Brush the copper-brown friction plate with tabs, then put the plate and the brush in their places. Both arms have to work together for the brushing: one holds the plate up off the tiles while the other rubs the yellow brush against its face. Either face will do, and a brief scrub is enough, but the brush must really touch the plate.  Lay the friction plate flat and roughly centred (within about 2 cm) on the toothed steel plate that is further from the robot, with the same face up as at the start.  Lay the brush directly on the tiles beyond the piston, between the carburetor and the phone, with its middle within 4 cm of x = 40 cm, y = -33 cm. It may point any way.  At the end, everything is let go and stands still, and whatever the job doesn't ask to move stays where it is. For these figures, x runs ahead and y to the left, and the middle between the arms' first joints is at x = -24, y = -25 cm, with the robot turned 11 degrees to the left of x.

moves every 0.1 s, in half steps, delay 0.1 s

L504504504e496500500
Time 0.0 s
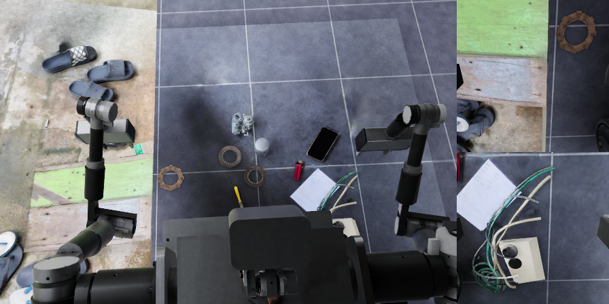C570 R616796357501600501600499504082e630783294 L406793360501600500600499504082e402777294

R494502498 L509512519502498502500e486498501
R494502498 L520524533506494504500e474496500
R496502498 L529540542508492507500e462494497
L537558543506490506500e454492497
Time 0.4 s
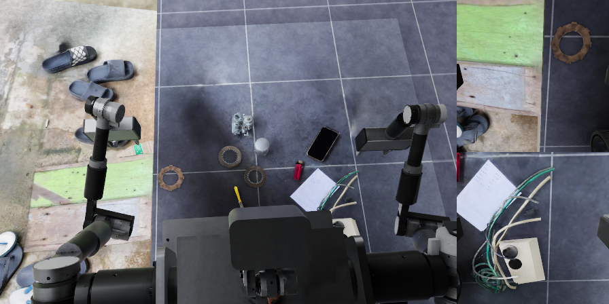C570 R616796357501600501600499504082e630783294 L411798366500600504600500508082e399777294

L546576533504488504500e446488496
L551592522504488502500e442486494
L550608503500486500500e442486492
L543620483496482500500e444484492
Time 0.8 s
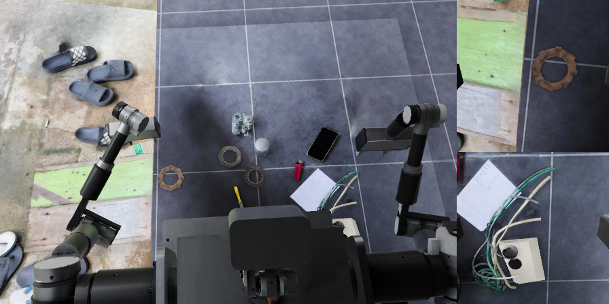C570 R616796357501600501600499504082e630783294 L425819372499600508598499520082e387774292

L533624464494480500500e446482492
L519620451492480499500e451482491
L506610444492480499500e457484491
L498594446492482499500e464486494
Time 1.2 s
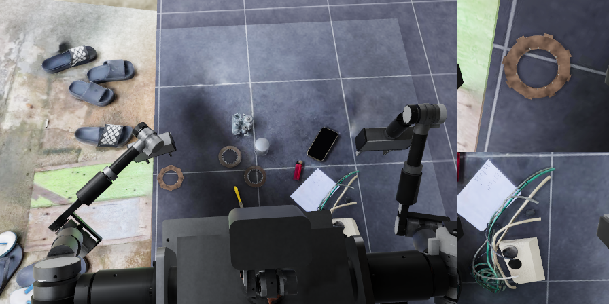C570 R616796357501600501600499504082e630783294 L432842365501600504594498534082e378771291

L491570455492486501500e474488496
L490538473496492502500e486492499
L491512491e494496500
L492502499
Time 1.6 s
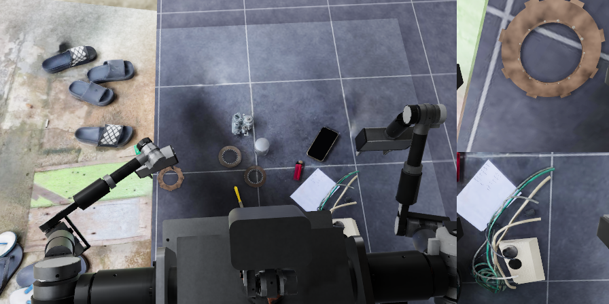C570 R616796357501600501600499504082e630783294 L432854357501600500591499542082e373770290

L494500502
L496500502
L494498502
L496500502
hold
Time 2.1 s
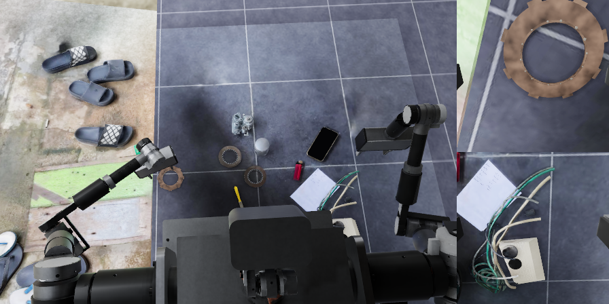C570 R616796357501600501600499504082e630783294 L431855357501600500591499542082e373769289

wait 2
R492502503e498500502
R467510512500494502500e489500507
R432520519498488506500e479500513
R400528525497484510500e471498518
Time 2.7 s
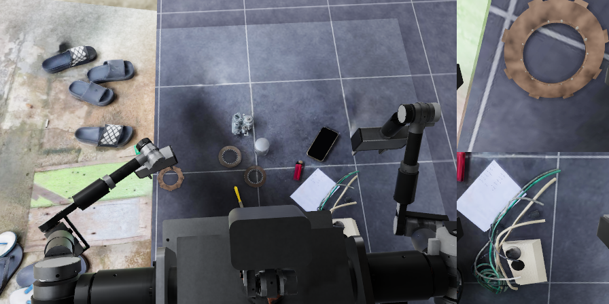C570 R609799359499600500600501508082e627783296 L431855357501600500591499542082e373769289

R370536525497480510500e462496523
R346542517495478510500e456494527
R327546508493478512500e450492531
R314552495491478511500e445488534
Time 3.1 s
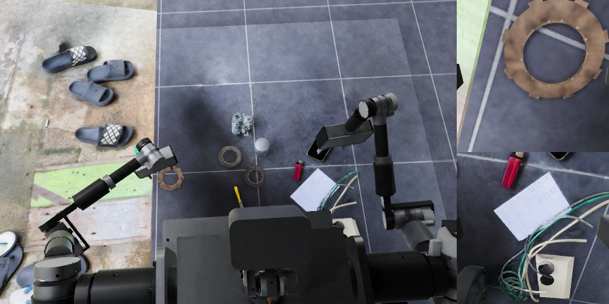C570 R576808363490599496597511523082e619782301 L431855357501600500591499542082e373769289

R311556477489478507500e444486534
R318560461490482505500e441482536
R331562450490486503500e444480534
R350566441488488499500e444476534
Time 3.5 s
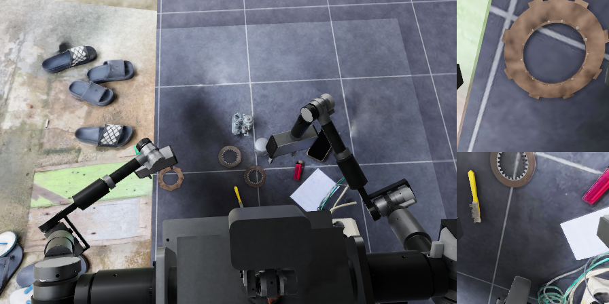C570 R540820358485598488592518534082e608779308 L431855357501600500591499542082e373769289

R374570439490492493500e445474534
R398572445493496491500e448472532
R421570454495500490500e454472529
R444566466499504488500e458472527
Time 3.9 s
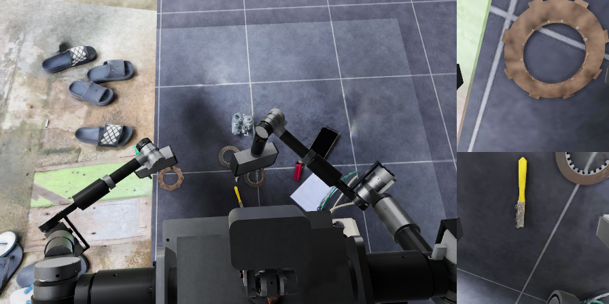C570 R514835345489597480592517536082e597773314 L431855357501600500591499542082e373769289

R461560477501504488500e464474524
R477552490501506490500e469476520
R486542499503506490500e475482514
R494528504505506492500e481486511
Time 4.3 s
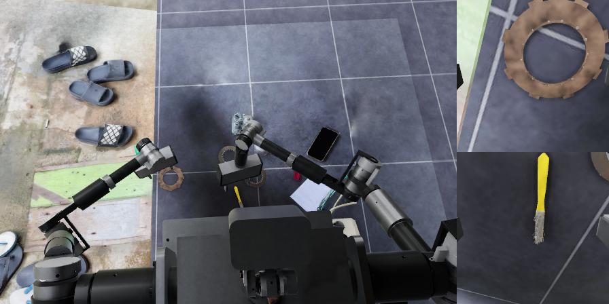C570 R506849341497598481595509531082e589768319 L431855357501600500591499542082e373769289

R496514502e492492505
R500506502e498496502
hold
hold
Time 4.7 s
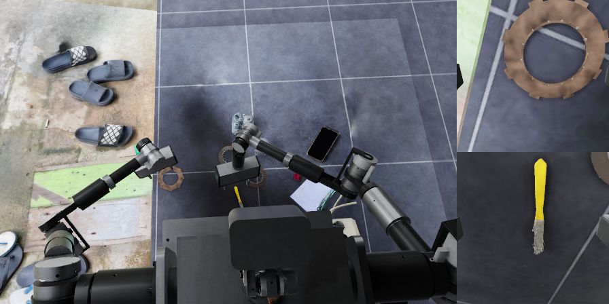C570 R505851341498598482595508530082e588767320 L431855357501600500591499542082e373769289

hold
hold
R502508496500500500487 L494504496500500500490
R505516490500500500487 L489510491500500500490
R507532488500500500464 L485526489500500500474
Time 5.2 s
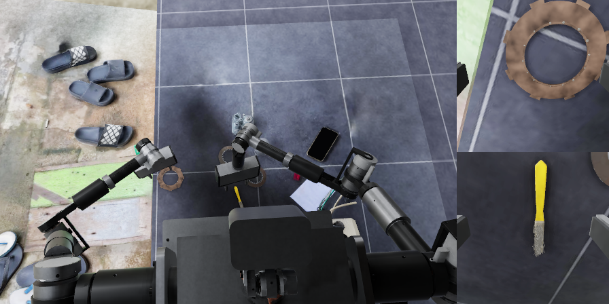C570 R505852341498598482595508530072e588767319 L430855356501600500591499542074e373770289

R507546488500498500467e487530457 L483538487500500500476e510522473
R505550490498498498487e477530450 L487544489498500502490e520524475
R499550486496502500493 L499548492498500500495
R498538494 L500538498
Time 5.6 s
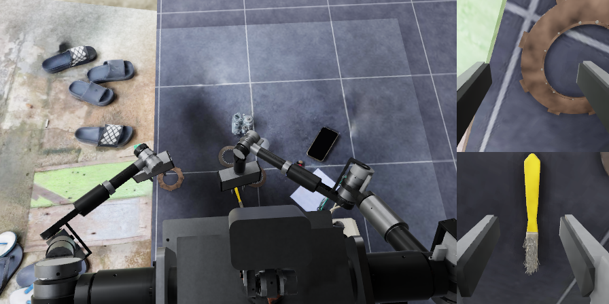C570 R506862339498598482595507530035e585772313 L427865354500600500591500542048e374773285

R500532496 L498530498
R500520498e486512475 L500518498
R500506498e495508486 L500506498e511508493
R496504496 L500504500e511510493
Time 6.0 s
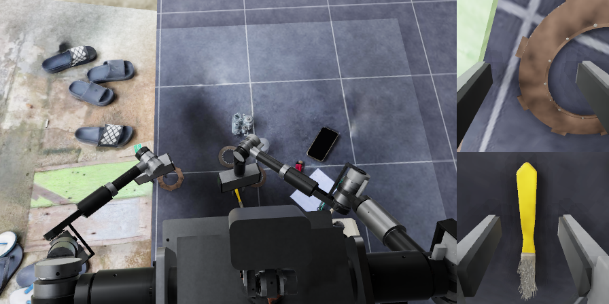C570 R507867339499598482595507530034e583773310 L427869354501600500591500542048e376774284

R502504498 L502504500
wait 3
R500502502 L500502500
R500504502 L500504498
R498504502 L500504496
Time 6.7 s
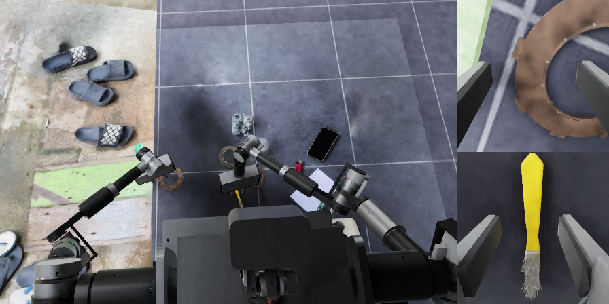C570 R507868339498598481595507530034e582773309 L427870354501600500591500542048e377775283

R498504502 L500504496
R498504502 L500504498
hold
R500502500 L498502500
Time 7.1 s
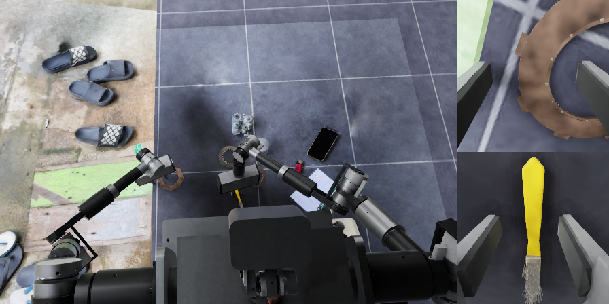C570 R506869339499598481595507530034e581772309 L427870353500600499591500542048e377775283

R500504500 L500504500
R500504500 L500506500
R500504500 L500506500
R500506500 L500504500
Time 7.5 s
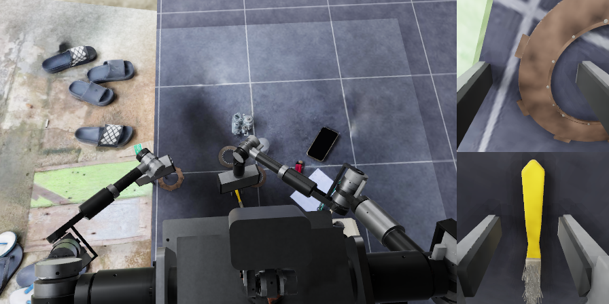C570 R506869339498598481595507530034e581772309 L427871353500600499591500542048e377775283

R500506500 L500504500
R500504500 L500506500
R500504502 L500506500
hold
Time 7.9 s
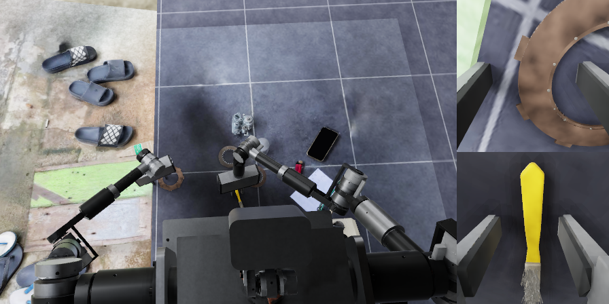C570 R506870339498598481595507530034e581772309 L427872353500600499591500542048e378775283

L500500500
hold
L500500500
L500498498
L498496498
hold
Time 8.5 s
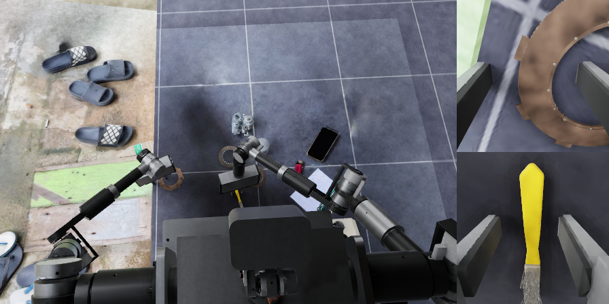C570 R506871339498598481595507530034e581772309 L427872353500600500591500542048e378776282

hold
hold
R500500500500500500466 L500502500500500500460
R500502500500500500466 L500502500500500500460
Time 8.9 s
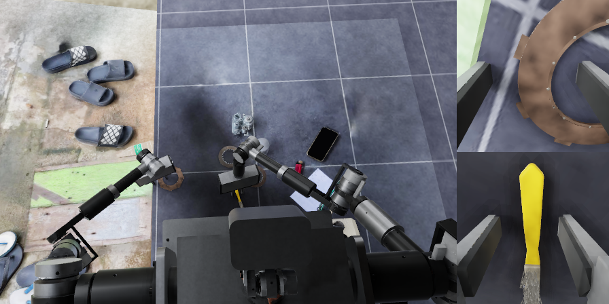C570 R506871339498598481595507530022e580772309 L427872353500600500591500542034e377776282

R500502500500500500491e502498506 L500500500500500500480e502502498
R500500500500500500491 L500500500500500500484
R502502502500500500491 L502502500500500500484
L500502500500500500484
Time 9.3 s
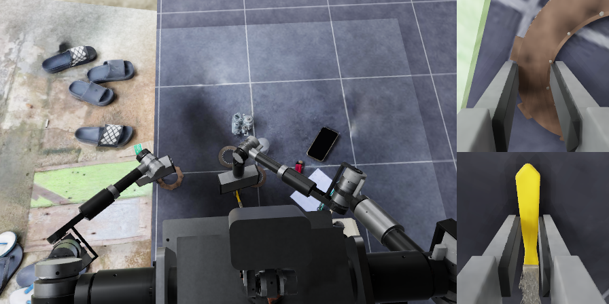C570 R506871339498598481595507530010e581772310 L427872353501600500591500542017e377776282

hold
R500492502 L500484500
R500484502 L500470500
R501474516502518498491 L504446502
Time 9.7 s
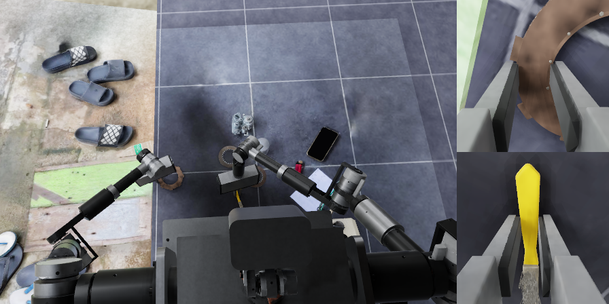C570 R506870339498598481595507530010e581772310 L428870353501600500591500542017e377775282

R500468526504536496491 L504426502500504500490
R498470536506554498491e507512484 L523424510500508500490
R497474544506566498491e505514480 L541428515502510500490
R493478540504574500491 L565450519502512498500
